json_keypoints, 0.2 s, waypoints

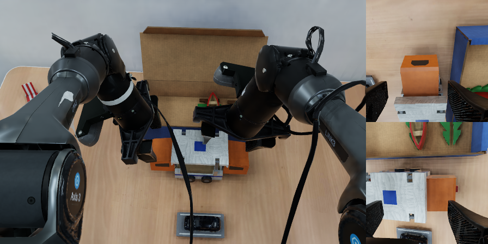R 298 -37 115, 10 22 -97, -1 -97 -22, 79. L 298 105 97, 0 -31 -95, 100 0 -1, 71. Camera -30 23 655, 56 4 -83, 7 -100 0
{"right": {"points": [286.6, -63.9, 231.9, 299.1, 10.7, 126.5, 297.8, -85.4, 104.5]}, "left": {"points": [298.8, 142.0, 211.6, 344.0, 105.3, 97.1, 252.5, 105.1, 97.6]}}

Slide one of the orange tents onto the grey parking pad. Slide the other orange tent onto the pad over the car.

{"right": {"points": [293.0, -84.7, 227.1, 323.4, -16.2, 122.8, 276.2, -91.4, 99.9]}, "left": {"points": [297.5, 142.8, 211.6, 343.9, 105.9, 97.5, 251.6, 105.5, 97.4]}}
